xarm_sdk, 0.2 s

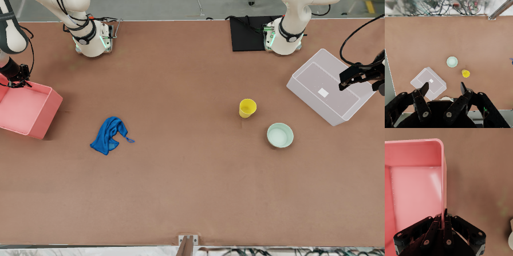R 280 -766 105, 5 -1 -100, -96 27 -6, 5. L 527 489 500, -2 -2 -100, -3 -100 2, 89. Camera 834 43 1081, -32 -2 -95, 0 100 -2
right.set_servo_cartesian([279.8, -765.8, 105.3, -176.8, 0.0, -105.7])
right.set_gripper_position(52)
left.set_servo_cartesian([526.9, 488.8, 500.4, 178.6, 1.2, -1.5])
left.set_gripper_position(850)

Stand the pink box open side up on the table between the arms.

right.set_servo_cartesian([295.0, -718.9, 129.5, -175.7, -0.1, -100.6])
right.set_gripper_position(0)
